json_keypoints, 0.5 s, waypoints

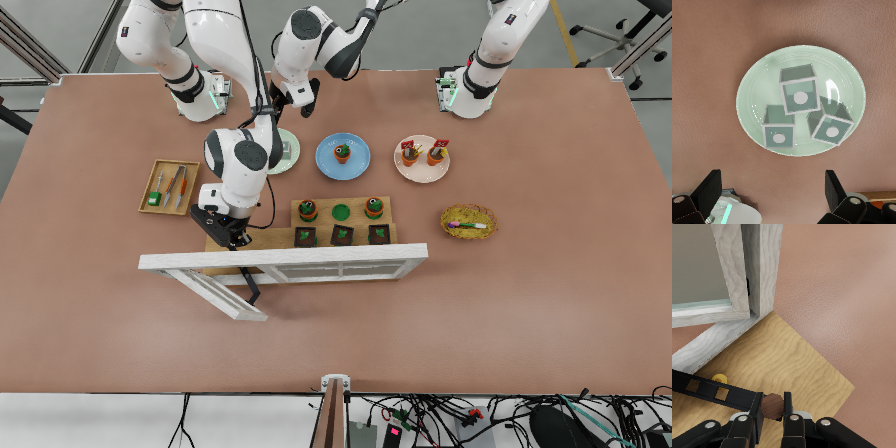R 590 -307 129, 29 -43 -85, -67 -73 15, 20. L 183 -192 174, -6 -41 -91, 99 -16 1, 86. Camera 823 26 935, -33 -2 -94, 0 100 -2
{"right": {"points": [556.0, -254.7, 231.8, 603.6, -292.4, 126.5, 577.1, -321.3, 132.2]}, "left": {"points": [190.2, -142.3, 282.9, 235.8, -200.4, 174.5, 131.0, -183.3, 173.3]}}

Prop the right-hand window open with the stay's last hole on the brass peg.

{"right": {"points": [568.7, -252.4, 232.2, 616.0, -299.4, 131.6, 597.7, -318.1, 135.2]}, "left": {"points": [190.4, -142.3, 282.9, 236.0, -200.3, 174.4, 131.1, -183.2, 173.3]}}
